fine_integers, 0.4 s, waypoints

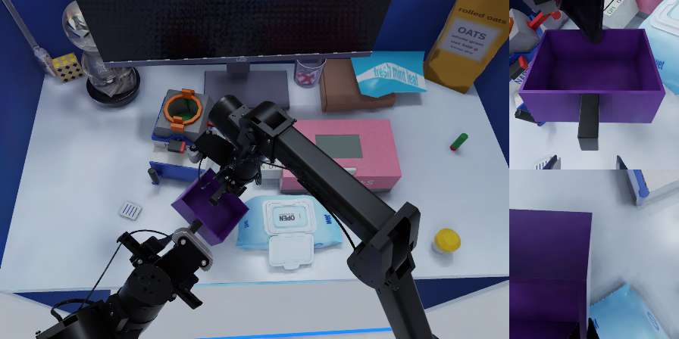R 340 37 128, -3 30 -95, 78 -59 -21, 3. L 220 126 164, 78 -32 -55, -60 -65 -47, 36. Camera 7 20 851, 46 -5 -89, -6 -100 2
34011,3676,12799,-25610,-12378,-1509,297,22017,12585,16359,-23556,12701,-14408,3646

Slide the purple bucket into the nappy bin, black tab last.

33988,3653,12783,-25614,-12377,-1503,0,23766,11524,15314,-23550,12781,-14670,3730
